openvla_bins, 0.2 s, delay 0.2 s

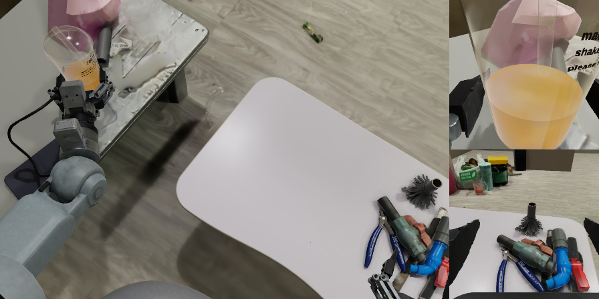R 341 190 778, 42 -72 55, 90 41 -16, 92. L -318 -183 1014, -15 -83 54, 99 -14 6, 80. Camera 930, 0 -37 -93

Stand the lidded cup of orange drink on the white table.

128 128 128 128 128 128 255 157 130 117 129 131 140 212
